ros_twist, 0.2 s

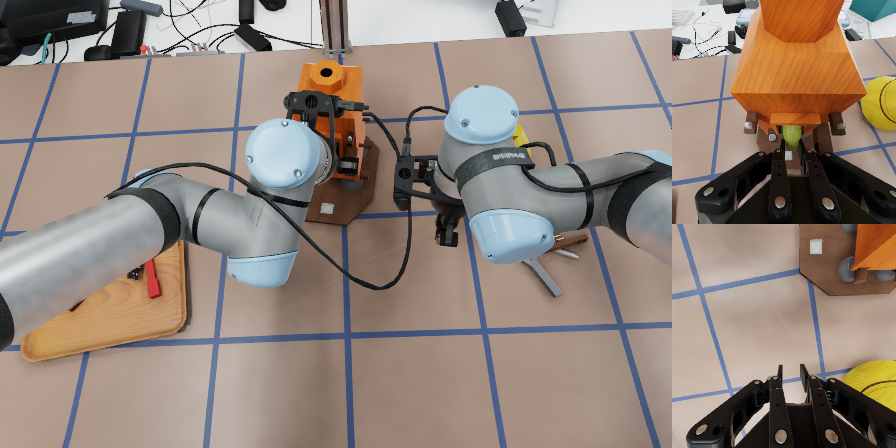R 478 -178 92, 0 -1 -100, 98 -17 0, 30. L 587 25 148, 49 -9 -86, -17 -98 0, 23. Camera 166 -19 798, 42 4 -91, -3 -100 -5

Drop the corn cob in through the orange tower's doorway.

right_twist: {linear: {x: 0.000, y: 0.000, z: 0.000}, angular: {x: 0.00, y: 0.00, z: 0.00}}
right_gripper: {position: 0.029}
left_twist: {linear: {x: 0.002, y: 0.001, z: 0.000}, angular: {x: 0.00, y: 0.00, z: 0.00}}
left_gripper: {position: 0.000}
